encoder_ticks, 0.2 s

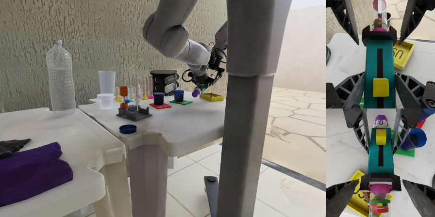R joints 10 -32 -58 -89 21 -13 28, 381 -272 108, 12 37 -92, 91 32 25, 73. L joints 58 -81 -13 -79 -19 34 1, 368 -213 79, 40 -63 -66, -91 -32 -25, 40. Camera -316 613 254, 75 -61 -27, -63 -78 -1
2163,1688,1393,1033,2285,1895,2366,73,2713,1122,1904,1144,1828,2430,2058,40

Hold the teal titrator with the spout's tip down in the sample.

2163,1688,1393,1033,2285,1895,2366,74,2713,1122,1904,1144,1828,2430,2058,0
